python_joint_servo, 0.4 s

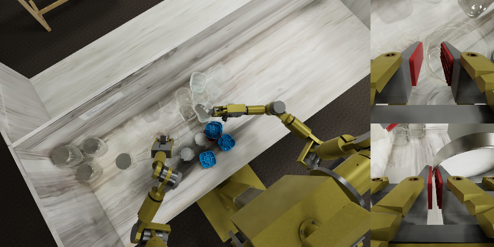R joints -95 94 -109 103 81 -42 12, 515 -50 226, 51 86 9, -1 -10 100, 4. L joints -117 -78 145 -110 -18 87 -26, 534 176 123, 41 -29 -87, -58 -81 0, 22. Camera 333 186 1257, 18 -12 -98, -57 -82 0
right.servo_j([-1.652, 1.640, -1.895, 1.804, 1.417, -0.728, 0.205])
right.gripper.move(0.004)
left.servo_j([-2.050, -1.368, 2.531, -1.925, -0.313, 1.526, -0.456])
left.gripper.move(0.022)

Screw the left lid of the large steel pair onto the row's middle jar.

right.servo_j([-1.638, 1.720, -1.913, 1.759, 1.408, -0.671, 0.256])
right.gripper.move(0.000)
left.servo_j([-2.073, -1.370, 2.520, -1.941, -0.338, 1.554, -0.447])
left.gripper.move(0.032)
